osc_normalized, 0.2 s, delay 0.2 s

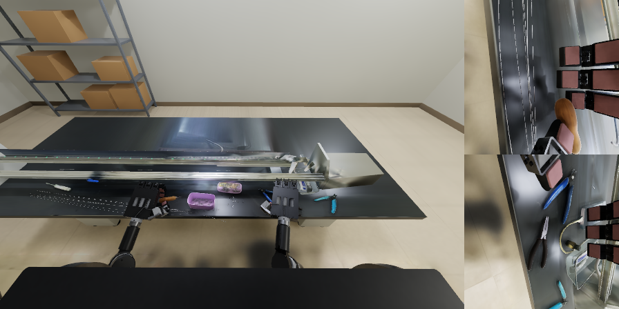R 521 -224 65, 76 49 -43, 50 -86 -10, 85, tips -31 89 163, 1 178 200, -4 202 176, -2 222 148. L 544 367 38, 53 -78 -33, -82 -57 3, 24, tips -20 -99 156, -30 -134 151, -41 -140 116, -40 -158 90. Base. Camera 110 0 801, 71 0 -70, 0 -100 0

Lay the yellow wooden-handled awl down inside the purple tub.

[0.000, 0.000, 0.000, 0.000, 0.000, 0.000, -0.45, 0.000, 0.000, 0.000, 0.000, 0.000, 0.000, 0.000, 0.000, 0.000, 0.000, 0.000, 0.000, -0.038, -0.001, 0.103, -0.007, 0.000, 0.001, 0.63, 0.000, 0.000, 0.000, 0.000, 0.000, 0.000, 0.000, 0.000, 0.000, 0.000, 0.000, 0.000, 0.000, 0.000, 0.000]
